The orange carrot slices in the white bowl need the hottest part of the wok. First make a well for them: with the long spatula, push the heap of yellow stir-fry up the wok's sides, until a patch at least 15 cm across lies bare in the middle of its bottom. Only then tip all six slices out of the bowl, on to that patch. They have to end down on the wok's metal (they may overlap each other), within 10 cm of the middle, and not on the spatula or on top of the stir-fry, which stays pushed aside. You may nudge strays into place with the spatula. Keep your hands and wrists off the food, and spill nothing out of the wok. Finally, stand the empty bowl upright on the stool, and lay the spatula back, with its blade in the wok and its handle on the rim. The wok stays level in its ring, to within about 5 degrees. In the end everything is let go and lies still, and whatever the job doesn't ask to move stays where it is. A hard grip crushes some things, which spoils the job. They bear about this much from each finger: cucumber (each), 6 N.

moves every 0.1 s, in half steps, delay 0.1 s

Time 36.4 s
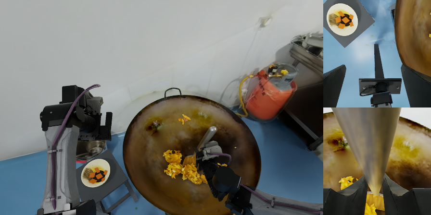C547 R535658339478504598597493522021 L437641340503588547600497498087

R482514470471496509490
R483500476473498513490
R488488481475500513490
R488488483475500513490
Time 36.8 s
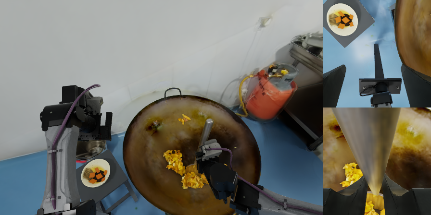C547 R534658335477518596597496524021 L437641340503588547600497498087

R488492485479500511490
R488494487481500510490
R489502495491500507490
R490506501498500504490
